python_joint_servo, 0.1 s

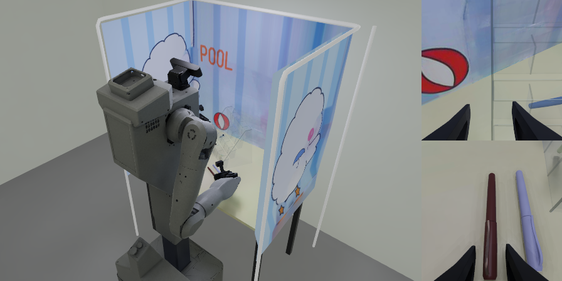R joints 28 -4 4 113 28 -9 64, 334 -41 18, 30 79 -54, 93 -36 0, 29. L joints -6 23 2 -107 14 29 28, 593 254 178, 81 -46 -36, -49 -87 0, 41. Camera -836 -994 1319, 63 54 -56, 65 -76 0
right.servo_j([0.487, -0.075, 0.064, 1.967, 0.483, -0.161, 1.125])
right.gripper.move(0.029)
left.servo_j([-0.107, 0.409, 0.031, -1.875, 0.244, 0.512, 0.488])
left.gripper.move(0.041)

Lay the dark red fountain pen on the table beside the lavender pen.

right.servo_j([0.490, -0.079, 0.059, 1.981, 0.483, -0.172, 1.132])
right.gripper.move(0.030)
left.gripper.move(0.042)
